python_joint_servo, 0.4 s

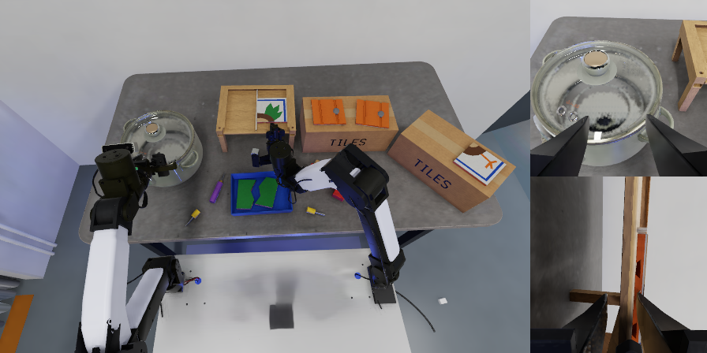R joints 43 124 62 55 35 -86, 472 -8 112, 98 13 -14, 14 1 99, 21. L joints 4 43 49 -36 0 0, 276 323 261, 84 7 -53, 9 -100 0, 44. Camera -117 22 862, 47 0 -88, -3 -100 -2
right.servo_j([0.752, 2.161, 1.080, 0.967, 0.611, -1.495])
right.gripper.move(0.021)
left.servo_j([0.068, 0.744, 0.856, -0.624, -0.008, -0.005])
left.gripper.move(0.044)

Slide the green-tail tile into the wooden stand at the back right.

right.servo_j([0.728, 2.186, 1.132, 0.942, 0.580, -1.502])
right.gripper.move(0.022)
